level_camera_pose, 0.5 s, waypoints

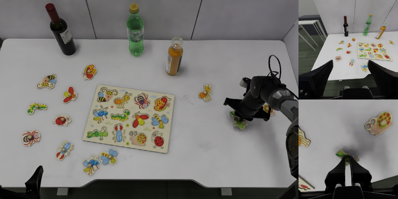R 324 808 323, 0 100 0, 90 0 -43, 11. L -308 609 105, 3 54 84, 100 2 -5, 99. Camera 847, 1 90 43, 100 -1 0
R581702331500600500590500457011 L423652276503554584600502495099

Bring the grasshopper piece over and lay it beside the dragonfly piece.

R569695326500600500597500474000
